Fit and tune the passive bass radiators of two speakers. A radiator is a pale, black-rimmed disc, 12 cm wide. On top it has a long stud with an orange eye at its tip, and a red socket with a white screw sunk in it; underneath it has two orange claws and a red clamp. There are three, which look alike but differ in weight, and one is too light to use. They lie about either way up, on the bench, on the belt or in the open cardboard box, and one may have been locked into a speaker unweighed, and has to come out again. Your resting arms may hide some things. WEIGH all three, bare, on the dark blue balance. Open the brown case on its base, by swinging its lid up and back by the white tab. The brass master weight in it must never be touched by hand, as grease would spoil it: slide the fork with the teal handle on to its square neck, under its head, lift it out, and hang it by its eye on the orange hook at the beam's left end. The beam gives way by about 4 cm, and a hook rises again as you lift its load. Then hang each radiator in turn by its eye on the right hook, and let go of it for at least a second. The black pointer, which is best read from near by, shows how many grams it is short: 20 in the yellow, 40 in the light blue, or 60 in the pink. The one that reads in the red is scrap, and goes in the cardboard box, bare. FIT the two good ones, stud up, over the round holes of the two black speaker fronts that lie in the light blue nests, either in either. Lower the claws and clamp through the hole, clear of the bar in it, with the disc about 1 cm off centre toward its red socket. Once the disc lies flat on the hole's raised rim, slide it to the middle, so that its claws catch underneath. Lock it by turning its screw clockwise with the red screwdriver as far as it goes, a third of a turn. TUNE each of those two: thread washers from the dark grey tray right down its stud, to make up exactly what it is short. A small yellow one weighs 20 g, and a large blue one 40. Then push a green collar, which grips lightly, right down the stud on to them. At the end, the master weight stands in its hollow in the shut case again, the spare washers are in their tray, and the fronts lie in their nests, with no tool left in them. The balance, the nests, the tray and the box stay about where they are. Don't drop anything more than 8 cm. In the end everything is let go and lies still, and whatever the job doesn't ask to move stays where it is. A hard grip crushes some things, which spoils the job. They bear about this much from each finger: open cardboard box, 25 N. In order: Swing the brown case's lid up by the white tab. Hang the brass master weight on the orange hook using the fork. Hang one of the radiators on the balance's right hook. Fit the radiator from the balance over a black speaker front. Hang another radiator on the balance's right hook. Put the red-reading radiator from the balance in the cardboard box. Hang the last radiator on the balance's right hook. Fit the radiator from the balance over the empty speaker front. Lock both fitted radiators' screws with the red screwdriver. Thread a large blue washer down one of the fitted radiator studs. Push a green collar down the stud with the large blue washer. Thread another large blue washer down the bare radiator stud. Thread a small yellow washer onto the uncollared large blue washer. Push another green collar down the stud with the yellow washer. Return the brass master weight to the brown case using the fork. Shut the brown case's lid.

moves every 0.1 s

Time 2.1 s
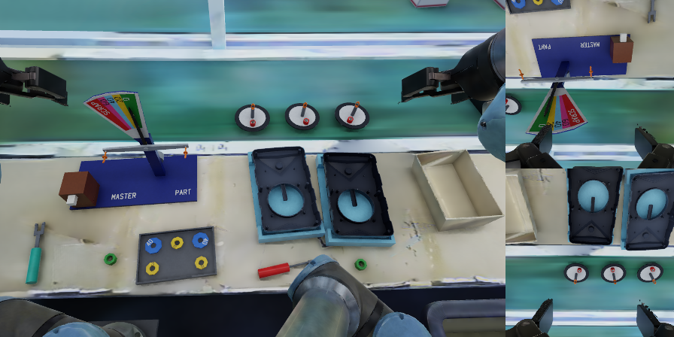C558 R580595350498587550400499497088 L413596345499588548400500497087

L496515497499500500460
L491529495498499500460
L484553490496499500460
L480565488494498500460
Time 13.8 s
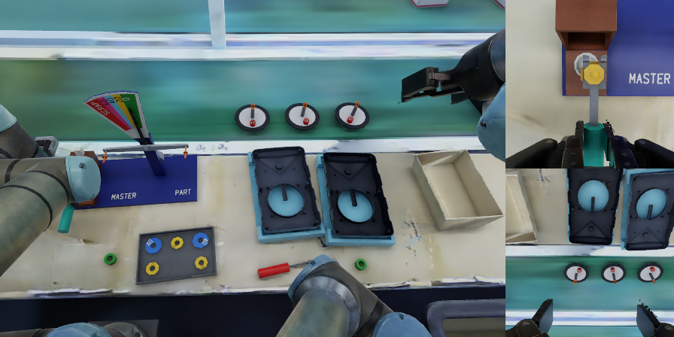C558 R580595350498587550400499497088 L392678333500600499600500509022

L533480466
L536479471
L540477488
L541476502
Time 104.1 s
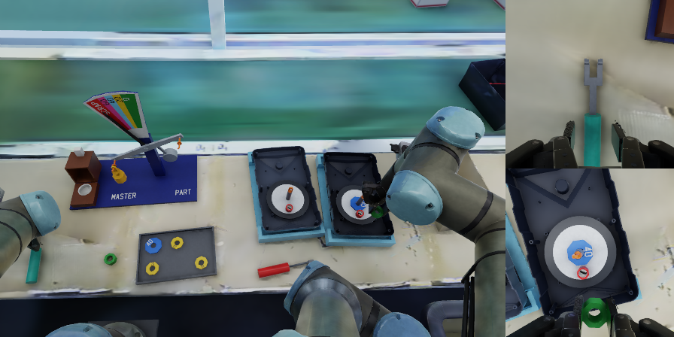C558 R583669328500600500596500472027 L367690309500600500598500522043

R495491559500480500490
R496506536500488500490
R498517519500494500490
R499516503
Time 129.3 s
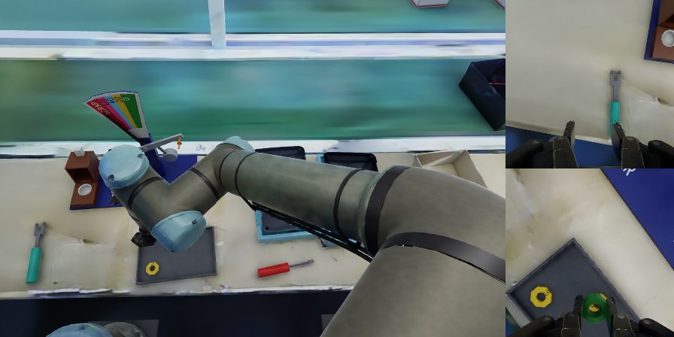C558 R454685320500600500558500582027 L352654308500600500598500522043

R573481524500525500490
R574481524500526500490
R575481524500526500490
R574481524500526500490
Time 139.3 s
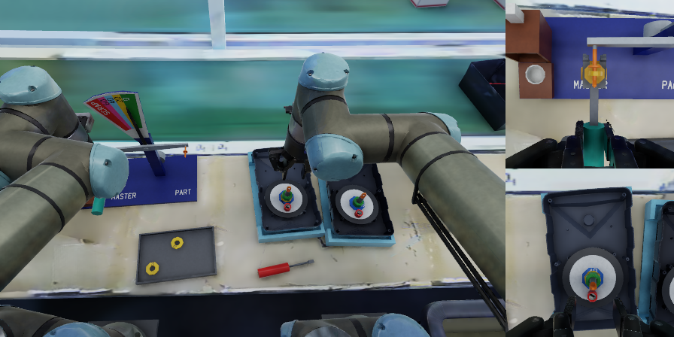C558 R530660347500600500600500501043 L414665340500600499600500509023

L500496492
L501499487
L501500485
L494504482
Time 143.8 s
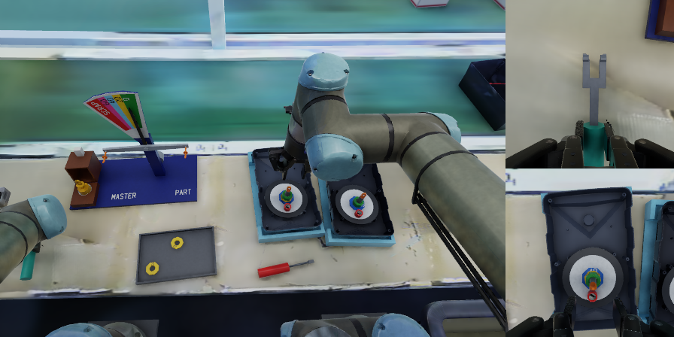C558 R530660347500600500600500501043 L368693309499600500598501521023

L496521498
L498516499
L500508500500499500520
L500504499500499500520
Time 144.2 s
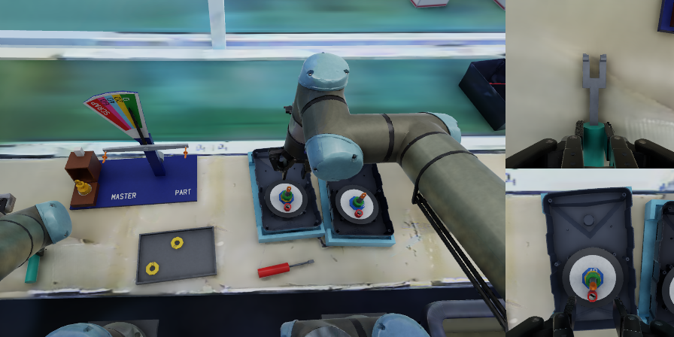C558 R530660347500600500600500501043 L367699309499600500598501521027

L500500500500500500520
L500500500500500500510
hold
hold
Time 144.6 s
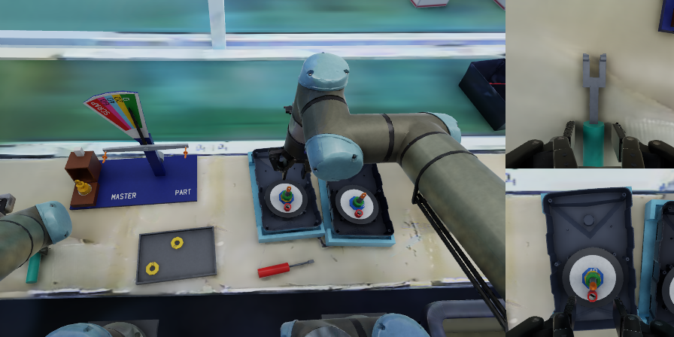C558 R530660347500600500600500501043 L367699309499600500598501522043

L500485501500501500500
L500471501500502500500
L503466512500515501460
L507474520500527501460
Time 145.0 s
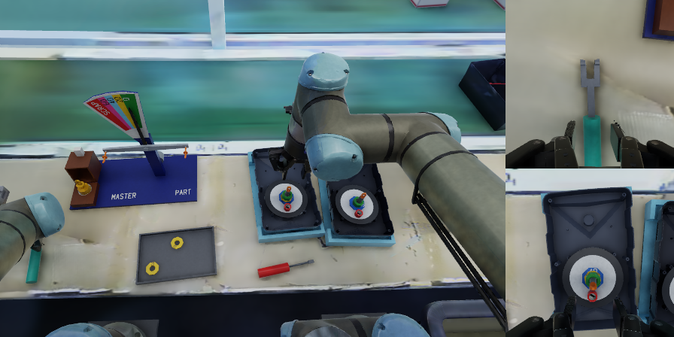C558 R530660347500600500600500501043 L367691311499600500599501512032

L510482528500538502460
L510485529500539502477
L510488530500540502493
L509488530499540502500
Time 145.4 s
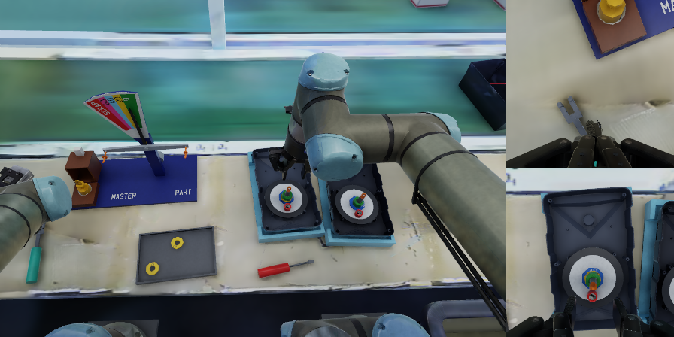C558 R530660347500600500600500501043 L371685321497600501593503464001

L510488529499540502500
L510488529499540502500
L510488529500540501500
L509489529500540501500
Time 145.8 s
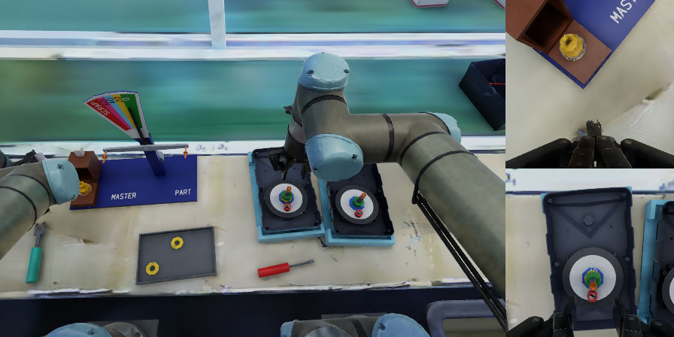C558 R530660347500600500600500501043 L373681330495600502569504427001

L510488529500540502500
L511489529499540502500
L511488530499539502500
L510488530499539502500
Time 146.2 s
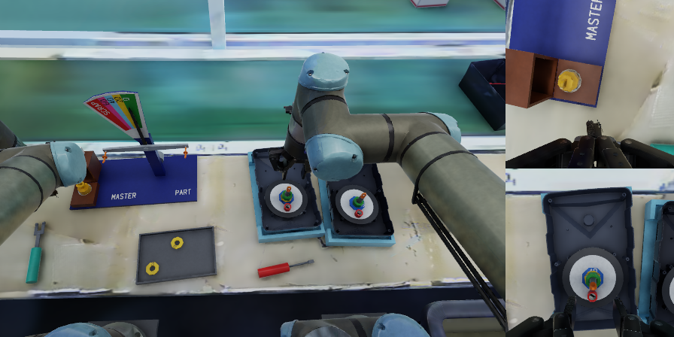C558 R530660347500600500600500501043 L377677342494600504519505402001

L510488530500540502500
L510488529500540502500
L510489529499540502500
L511489529499540501500
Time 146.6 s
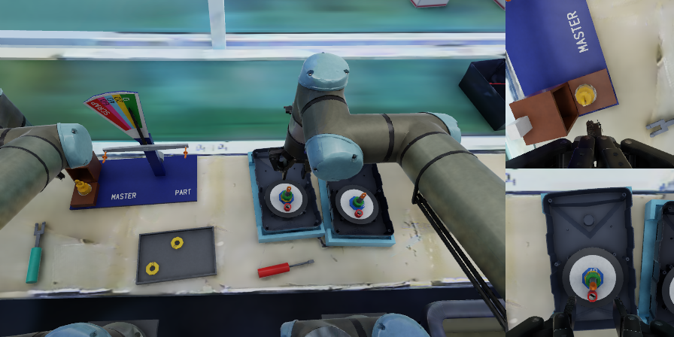C558 R530660347500600500600500501043 L380672353494600506470504405001

L511489529499540501500
L511488529500540501500
L510490530500540502500
L508491530500540502500
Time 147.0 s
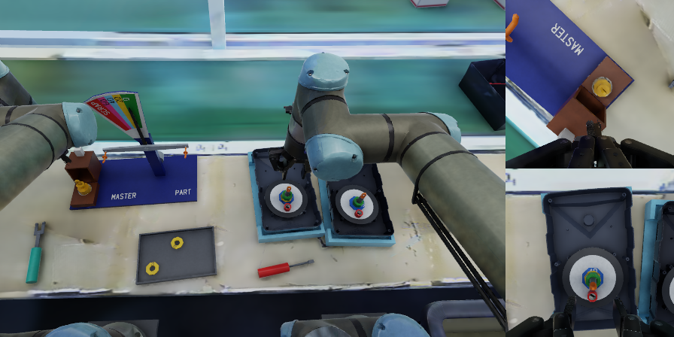C558 R530660347500600500600500501043 L383669362496600508432503427001

L505495531499539502500
L504496531499540502500
L502501531499538502500
L502503529500536501500
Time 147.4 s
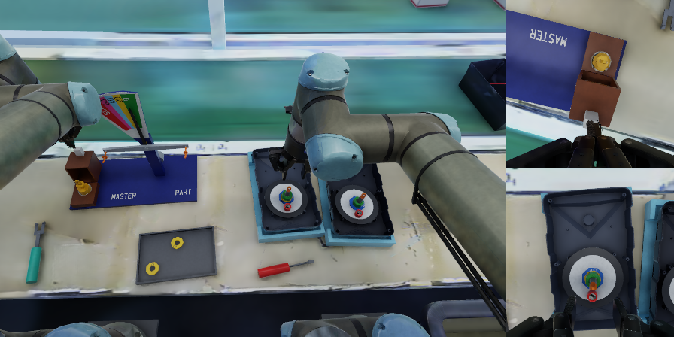C558 R530660347500600500600500501043 L384667373497600509405500468001

L501514521500524501500
L500523514500514500500
L500520505500504500500
L500510502
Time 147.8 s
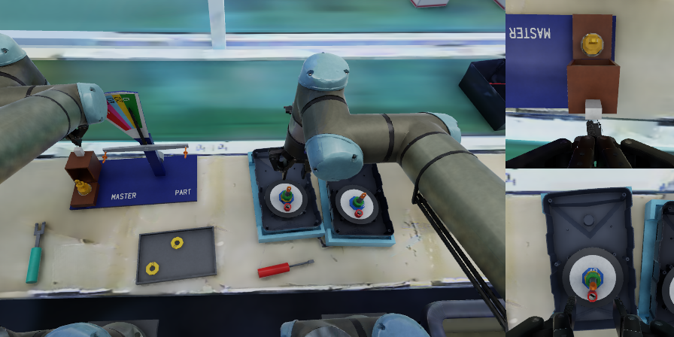C558 R530660347500600500600500501043 L384673379499600509400500491001

hold
hold
hold
L500507498
L500514497501500500500
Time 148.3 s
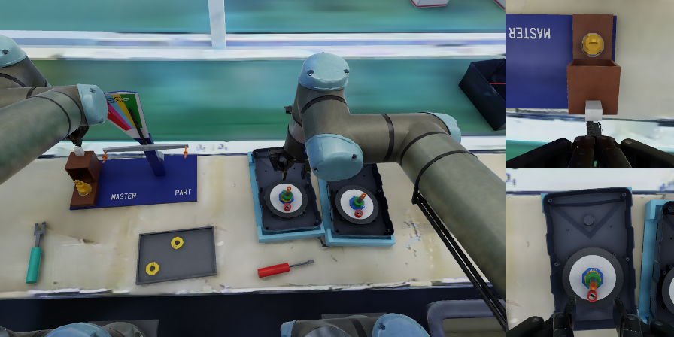C558 R530660347500600500600500501043 L384674379499600509400500491001

L500506488503500500500
L501492482505500500500
L501481475506500501500
L502483474506500501500
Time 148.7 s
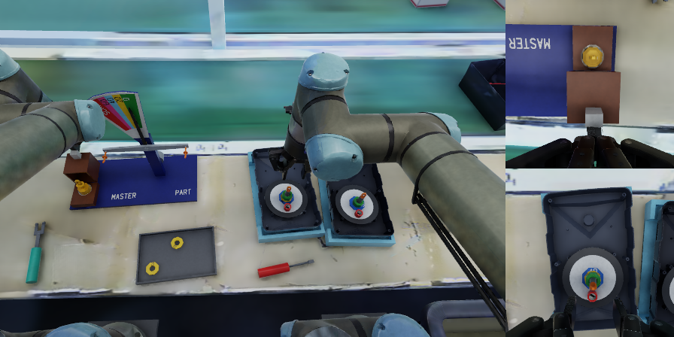C558 R530660347500600500600500501043 L385672372498599515400500491001

L502487472506500501500
L502490471506500500500
L502494470506500500500
L502497469505500500500
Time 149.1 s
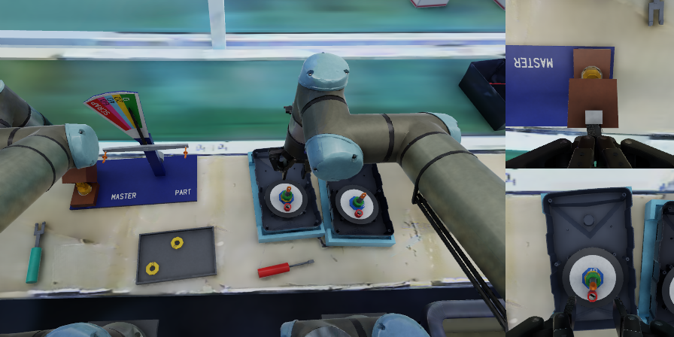C558 R530660347500600500600500501043 L386669362498597522400500491001

L502501469505500500500
L502503469505500500500
L501507470506500500500
L501510471506500501500
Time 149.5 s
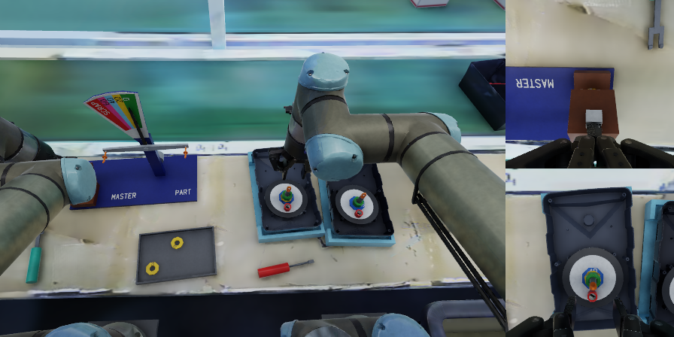C558 R530660347500600500600500501043 L387670351497596529400500491001

L501514473506500501500
L502517474505500501500
L501515480505500500500
L501513485504500500500
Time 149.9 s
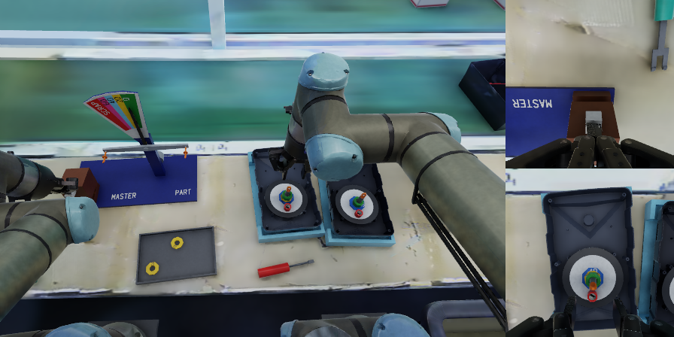C558 R530660347500600500600500501043 L388676343496594535400500491001

L500509490503500500500
L501508491
L500506494
L500506496
